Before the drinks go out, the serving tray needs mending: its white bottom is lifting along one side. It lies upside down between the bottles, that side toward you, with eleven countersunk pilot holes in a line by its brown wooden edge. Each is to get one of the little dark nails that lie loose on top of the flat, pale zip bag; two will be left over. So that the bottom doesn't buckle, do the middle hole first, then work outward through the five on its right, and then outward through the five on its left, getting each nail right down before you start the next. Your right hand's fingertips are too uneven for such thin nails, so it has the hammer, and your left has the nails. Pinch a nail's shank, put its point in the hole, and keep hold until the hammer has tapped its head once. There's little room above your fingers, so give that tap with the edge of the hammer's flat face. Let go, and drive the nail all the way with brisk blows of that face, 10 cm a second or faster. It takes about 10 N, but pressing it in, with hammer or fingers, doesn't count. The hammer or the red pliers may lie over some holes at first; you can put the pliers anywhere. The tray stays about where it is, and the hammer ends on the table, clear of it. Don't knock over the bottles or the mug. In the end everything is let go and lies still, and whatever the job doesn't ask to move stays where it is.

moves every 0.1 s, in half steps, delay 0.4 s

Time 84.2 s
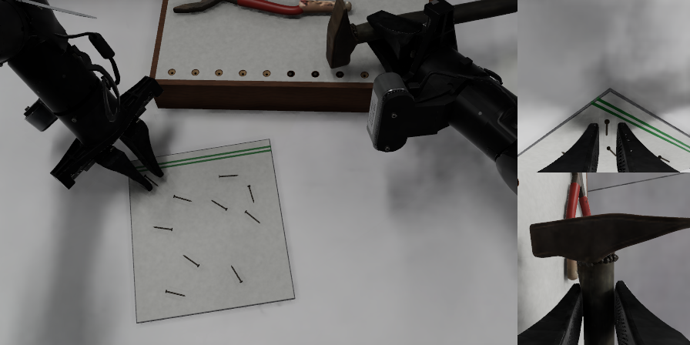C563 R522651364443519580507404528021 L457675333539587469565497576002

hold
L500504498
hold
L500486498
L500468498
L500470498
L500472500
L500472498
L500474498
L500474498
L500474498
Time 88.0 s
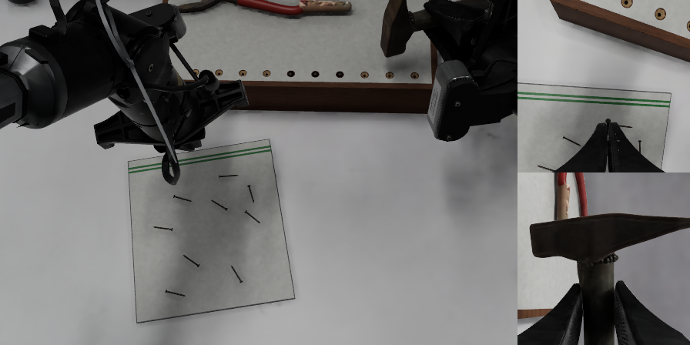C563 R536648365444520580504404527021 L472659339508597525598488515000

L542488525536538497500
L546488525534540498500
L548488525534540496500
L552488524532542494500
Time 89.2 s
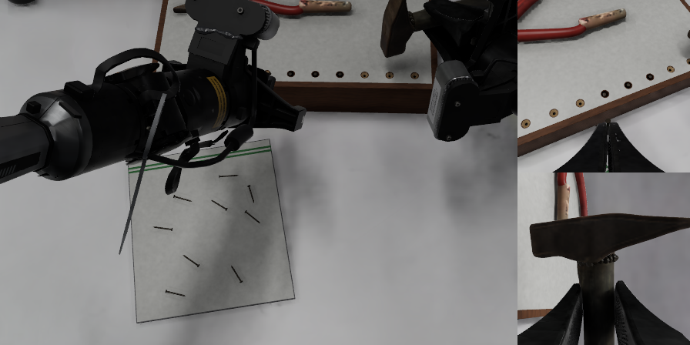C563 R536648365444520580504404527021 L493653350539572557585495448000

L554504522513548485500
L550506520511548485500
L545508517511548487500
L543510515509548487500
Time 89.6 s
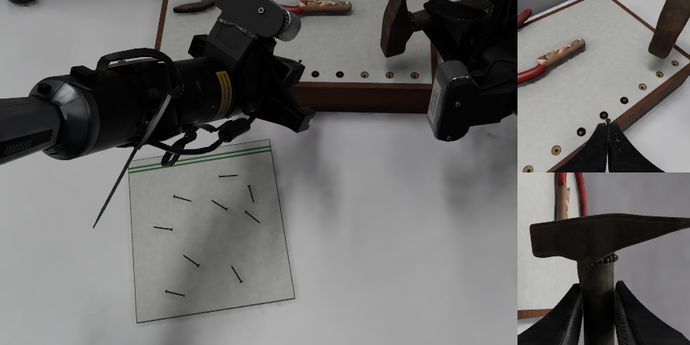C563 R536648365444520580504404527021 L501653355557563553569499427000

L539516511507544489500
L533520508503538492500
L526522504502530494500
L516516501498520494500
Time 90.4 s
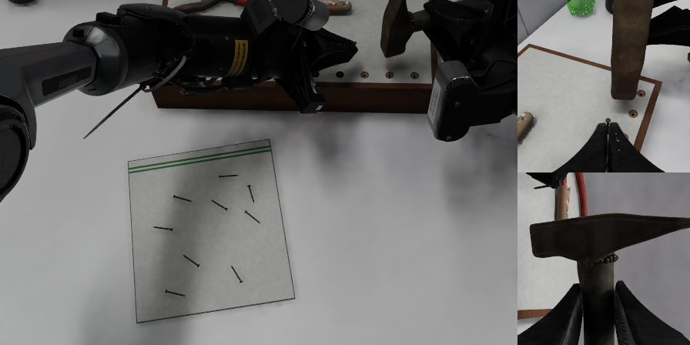C563 R536648365444520580504404527021 L515656362580552528531504405000

L509514487494504496500
L513514485494504496500
L511510487496504496500
L509510489496502496500
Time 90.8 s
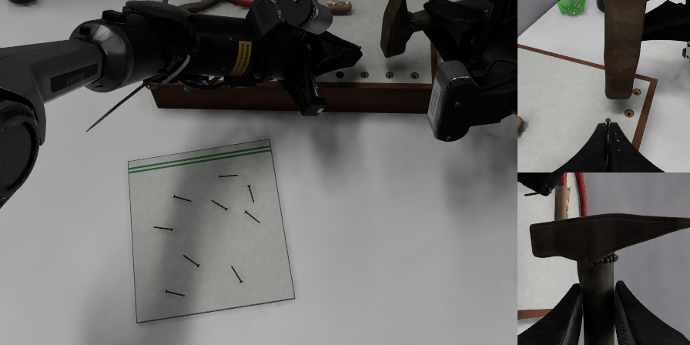C563 R536648365444520580504404527021 L515657361581553526528503404000

L505508492496502496500
L506508494496502496500
L506508494496502496500
L504508494496502496500
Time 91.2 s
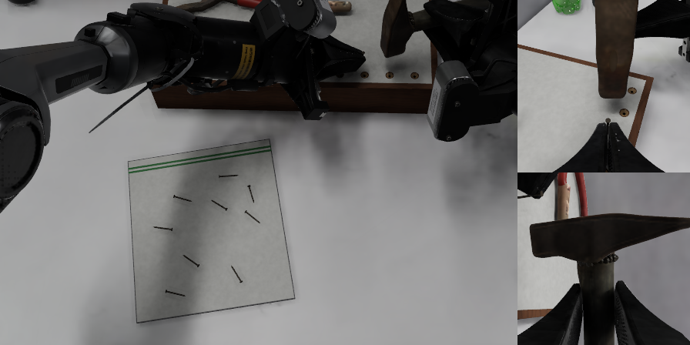C563 R536648365444520580504404527021 L516658360581553525527503404000

L504506494
L504502496
hold
hold
hold
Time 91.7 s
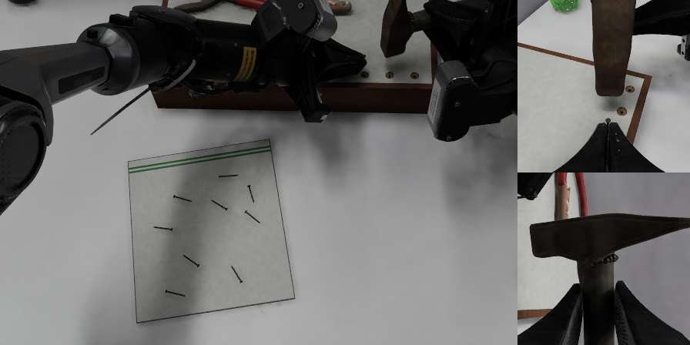C563 R536648365444520580504404527021 L516659359581553524527501404000

hold
L498504498
L496508496
L496510496
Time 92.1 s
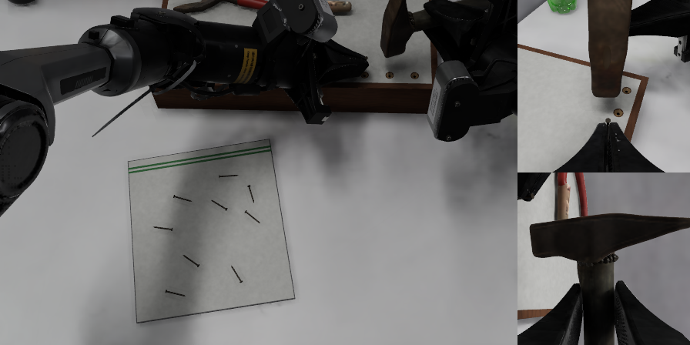C563 R536648365444520580504404527021 L517659359582552523527501404000

L496512496
L496512496
L496510496
L496510496
L496510498
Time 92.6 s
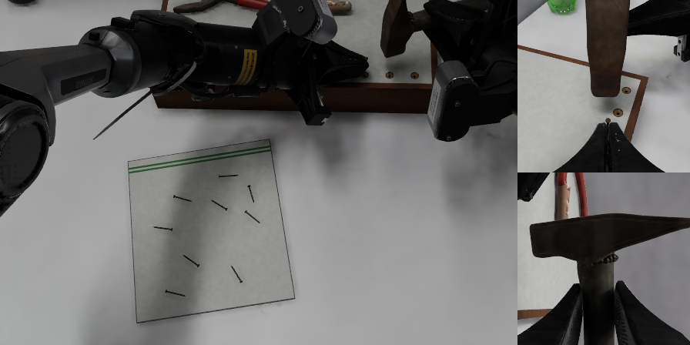C563 R536648365444520580504404527021 L517660359582552523526501404000

R500496500 L496510498
R498494500 L496512498
R496494498 L496512498
R494492498 L496512498
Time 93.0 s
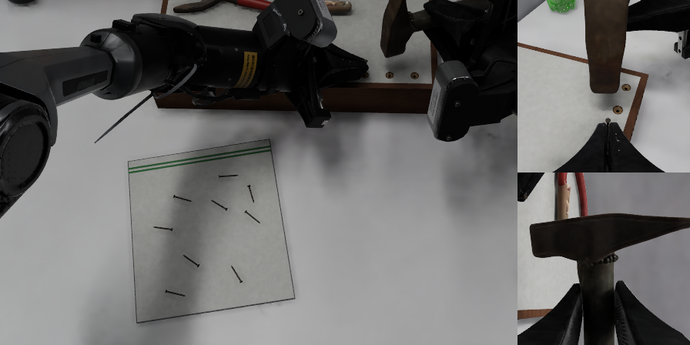C563 R536648365444520580504404527021 L517661359582552523526501404000

R492490497 L496512498
R492488497 L496512496
R490488495 L496510496
R490492495 L496510496
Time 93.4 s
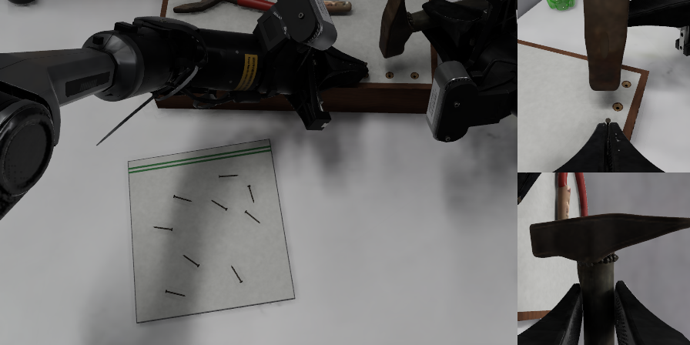C563 R535648365444520580504404527021 L517662359582552523526501404000

R492496497 L496510496
R492498497 L496510496
R496500498 L494510494
R498504498 L493512492
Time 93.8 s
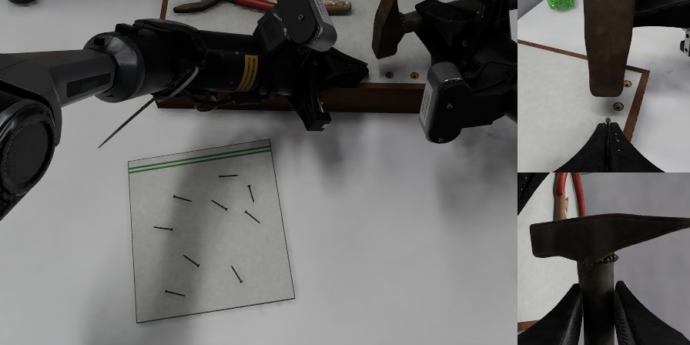C563 R533647364443519580505404527021 L517662359582552523526502404000

R500504500 L493510492
R500504500 L493510492
R500504500 L493510492
L493510492
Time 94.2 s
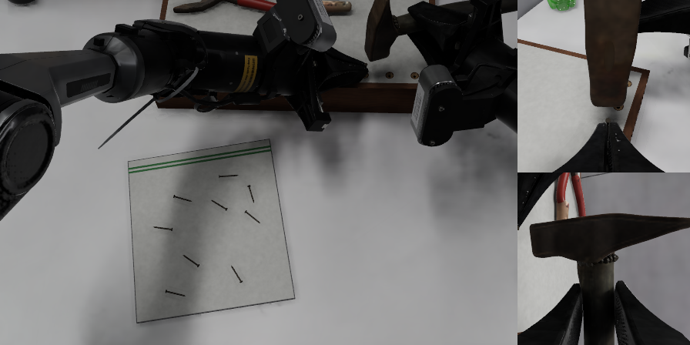C563 R531647363443519580506404527021 L517662359583551524527501404000

L496510494
L496508496
L496508496
L496508496
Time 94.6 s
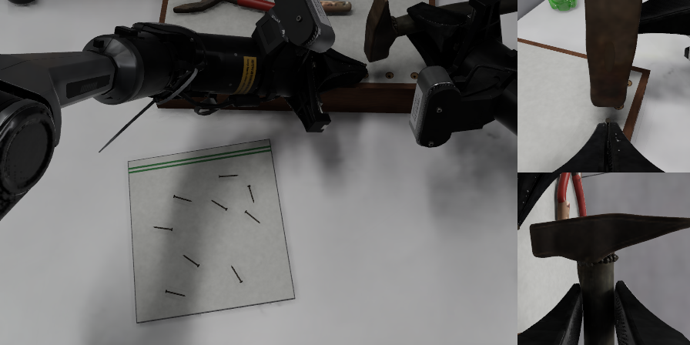C563 R531648363444519580505404527021 L517662359583551524527501404000

L496508496
L496508496
L496508496
L498506498
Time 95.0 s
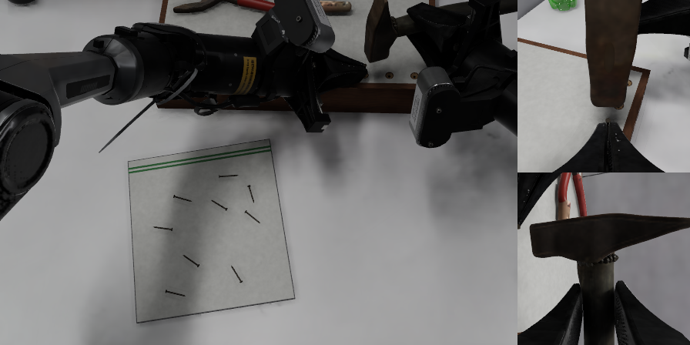C563 R531648363444519580505404527021 L517662359583551524527501404000

L498506498
L498506498
L498504498
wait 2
R498476498
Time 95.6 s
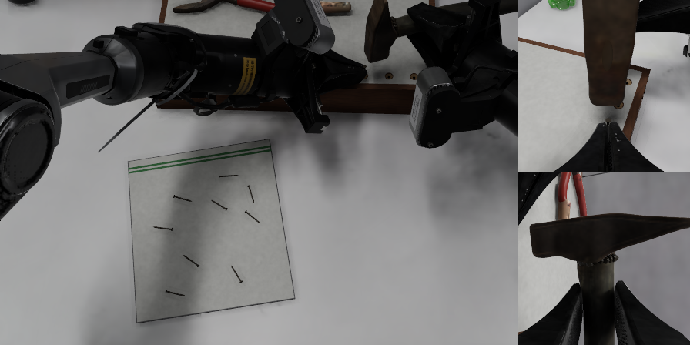C563 R531648363444519580505404527021 L516662359583551523527501404000

R494450496
R494482496
R494522498
R498560500
R500580500
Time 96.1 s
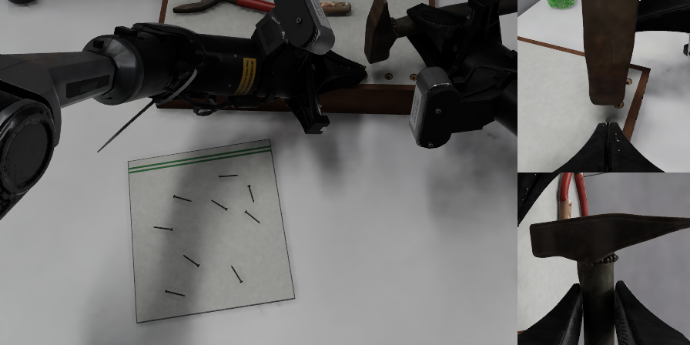C563 R531647363444521580503404528021 L516663358582552523527501404000

R500522500
R502472500
R504450498498498494490
R502448498496498506490
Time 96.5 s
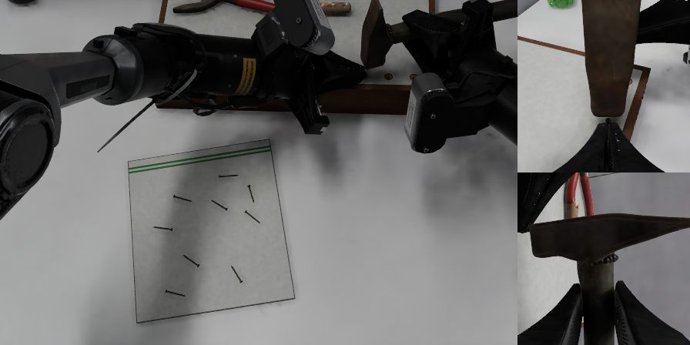C563 R530651363444520580505404527021 L516663358582552523527501404000

R498452500495498518490
R498464502494498527490 L500500500500500500514
R498470502492500531490 L500500500500500500512
R500472504498500522490 L488488499500500500508
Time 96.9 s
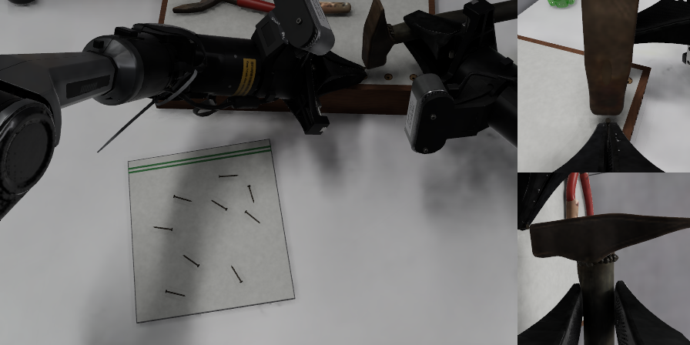C563 R531649363444520581505404527021 L516663358582552523527501404000

R502472504503500514490 L474474502
R498506504509498491490 L459462493507492508500
R494538502514498473490 L449450490513486511500
R490562499517498461490 L449448488523482518500
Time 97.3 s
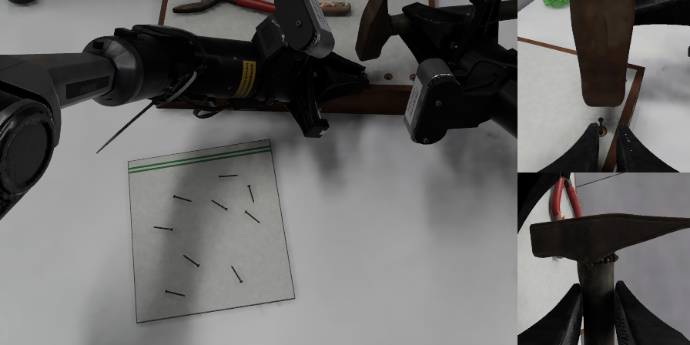C563 R529646362442518579516407533021 L516663357583552522525500403011

R486574495517500455490 L451446491532480526500
R494518498509500485490 L453446493536480529500
R504480504497498512490 L459448489536484531500
R514460503484498531490 L459454485534488534500
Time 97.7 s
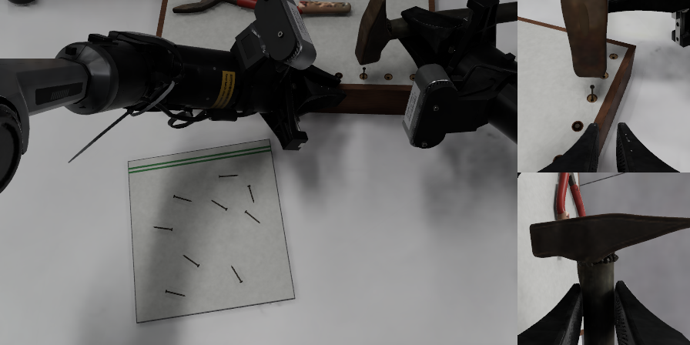C563 R529651362443521580507405530021 L507662352576559526529504404011

R516434505483498543490 L459458483533488536500
R508466503497500516490 L457462483529490538500
R496512502507500487490 L456464479525492540500
R490554499515498463490 L456466479521494541500
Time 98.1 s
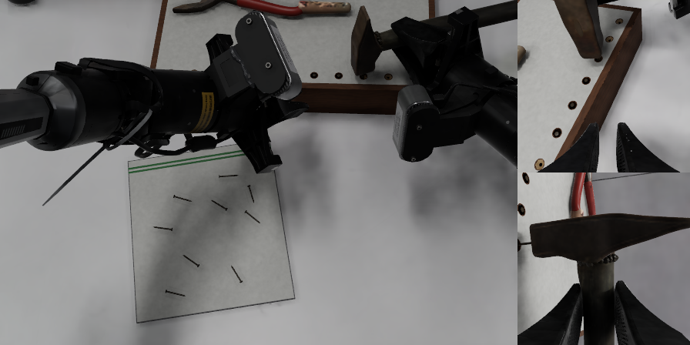C563 R528651362443520580507404528021 L497659347559569542533527409011

R485574493515498455490 L456468477519496543500
R494524498507498483490 L456472475513500543500
R506482504495500510490 L458476473509500543500
R514460505484500531490 L460480471503500542500
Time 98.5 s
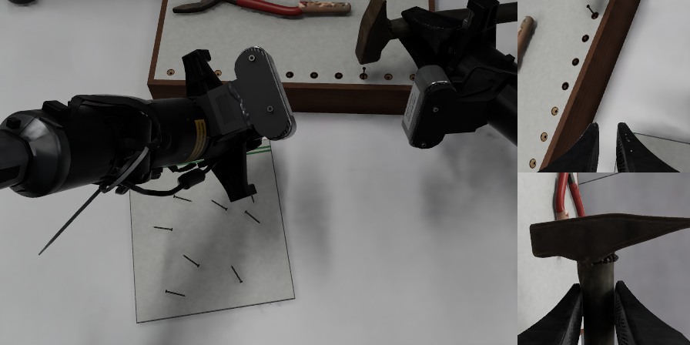C563 R529651362444520580507405529021 L488657342538576552526545415011

R516434505483500543490 L462482471501500542500
R508466503497500518490 L464484471495500542500
R498512500507498487490 L466486470491500541500
R492554497515498463490 L470486472489498541500
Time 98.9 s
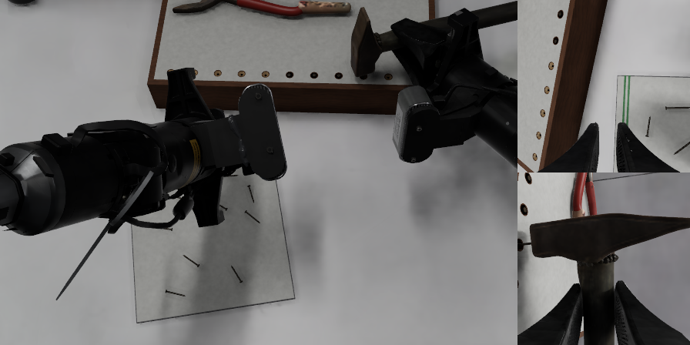C563 R528652362444520580506404529021 L479657336515582555509555417011

R485576493517498453490 L476488476487498539500
R494526498507498483490 L482494477481498537500
R506482502495498512490 L482500477477498536500
R514460503482498533490 L486504479472498534500
